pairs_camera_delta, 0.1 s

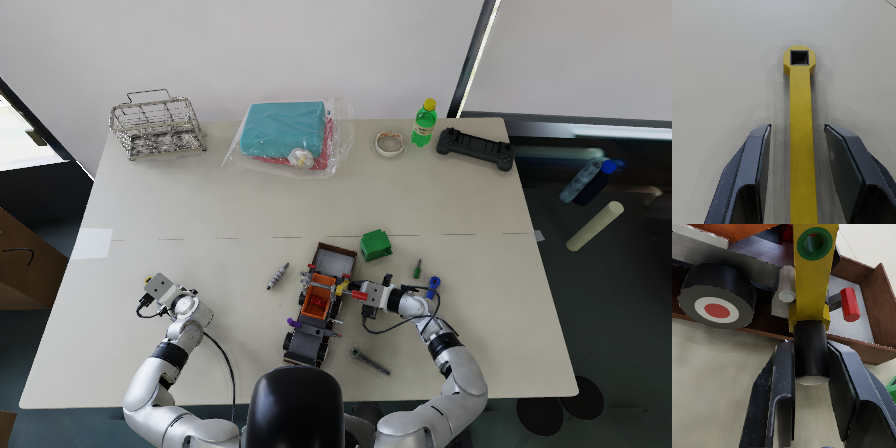R 45 151 1007, -78 -16 60, 26 -96 9, 18. L -404 169 1017, -65 -10 75, 57 -72 40, 33. Camera 995, 1 -48 -88

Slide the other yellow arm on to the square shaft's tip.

R: grip=-18 | L: position x=-4 y=-4 z=+5 rotation rx=+0.6 ry=+0.3 rz=+0.3 grip=+1
